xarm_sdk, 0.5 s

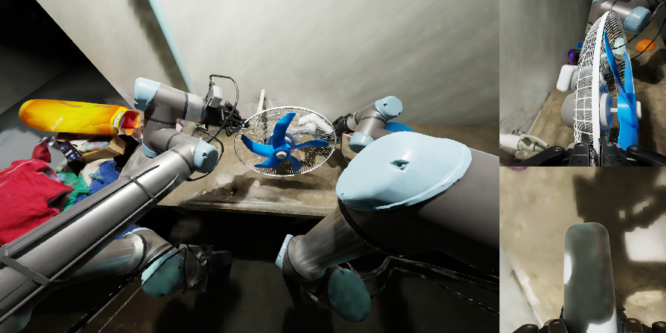R 658 -365 155, 43 21 -88, -87 35 -35, 46. L 494 50 374, 33 -74 -59, -94 -23 -24, 11. Camera 91 -16 746, 50 8 -86, 8 -100 -5
right.set_servo_cartesian([658.1, -365.4, 154.5, -158.5, 19.4, -104.3])
right.set_gripper_position(445)
left.set_servo_cartesian([493.6, 50.0, 374.0, -157.8, -50.3, -93.9])
left.set_gripper_position(106)

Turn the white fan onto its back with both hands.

right.set_servo_cartesian([625.7, -387.0, 162.8, -166.1, 8.0, -107.0])
right.set_gripper_position(54)
left.set_servo_cartesian([506.5, 63.1, 340.1, -175.7, -59.1, -80.4])
left.set_gripper_position(3)
